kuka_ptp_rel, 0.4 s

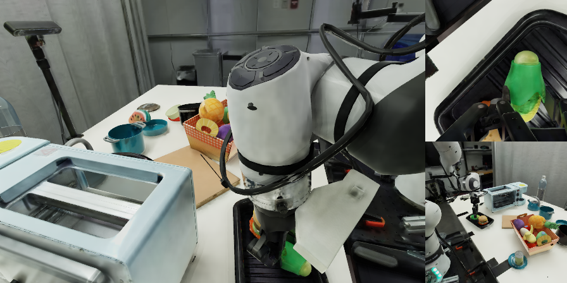R joints 39 14 0 -135 -2 137 75, 349 287 48, -16 -16 -98, 52 82 -22, 42. Camera 386 580 431, 24 -84 -49, -97 -26 -4

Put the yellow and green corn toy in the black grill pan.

PTP_REL {A1 0.04, A2 1.60, A3 -0.04, A4 0.08, A5 -0.09, A6 1.53, A7 0.12}
GRIP(2.1)
